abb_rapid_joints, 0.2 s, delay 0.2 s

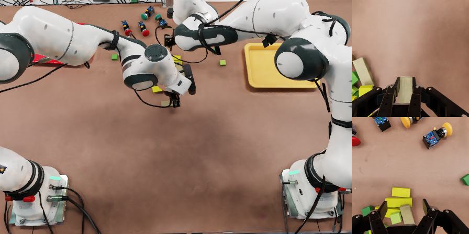R joints 31 44 11 -82 -13 135 45, 590 -37 90, 14 7 -99, 4 -100 -6, 77. L joints -21 34 -38 -116 34 151 1, 326 -22 60, 1 -20 -98, -99 -16 2, 29. Camera -179 -14 1016, 41 0 -91, -2 -100 -1
T_ROB_R: MoveAbsJ [31.2,44.2,10.5,-81.8,-12.7,134.9,45.3], vmax, fine, tool0;
T_ROB_R: g_MoveTo 77.1;
T_ROB_L: MoveAbsJ [-20.8,34.4,-37.7,-116.5,33.9,151.4,0.7], vmax, fine, tool0;
T_ROB_L: g_MoveTo 28.9;

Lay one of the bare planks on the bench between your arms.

T_ROB_R: MoveAbsJ [37.4,45.0,5.7,-79.4,-16.2,132.5,55.6], vmax, fine, tool0;
T_ROB_R: g_MoveTo 77.8;
T_ROB_L: MoveAbsJ [-19.4,33.9,-38.6,-121.3,36.9,156.2,5.2], vmax, fine, tool0;
T_ROB_L: g_MoveTo 0.0;
